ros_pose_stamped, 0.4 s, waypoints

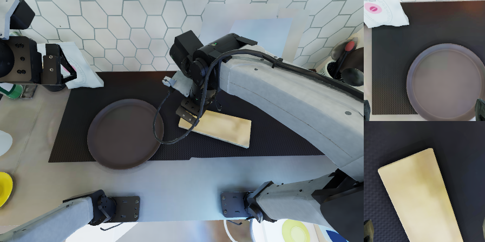R 294 -59 127, 22 0 -98, 80 -57 18, 98. L 278 270 301, 46 1 -89, -1 -100 -2, 98. Camera 54 1 549, 40 -2 -92, -3 -100 1
right_pose: {position: {x: 0.2937, y: -0.0593, z: 0.1265}, orientation: {x: 0.880, y: 0.461, z: 0.099, w: 0.051}}
right_gripper: {position: 0.0982}
left_pose: {position: {x: 0.2777, y: 0.2703, z: 0.3007}, orientation: {x: -0.971, y: 0.008, z: -0.239, w: 0.006}}
left_gripper: {position: 0.0982}

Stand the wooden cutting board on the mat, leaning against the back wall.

right_pose: {position: {x: 0.2949, y: -0.0409, z: 0.0479}, orientation: {x: 0.809, y: 0.581, z: 0.052, w: 0.068}}
